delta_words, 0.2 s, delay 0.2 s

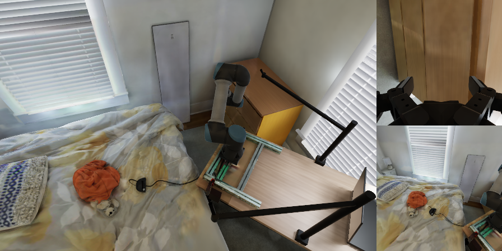R 442 1354 1477, 60 76 25, 71 -65 26, 85. Camera 1393, 0 76 65, 100 0 0

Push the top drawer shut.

done
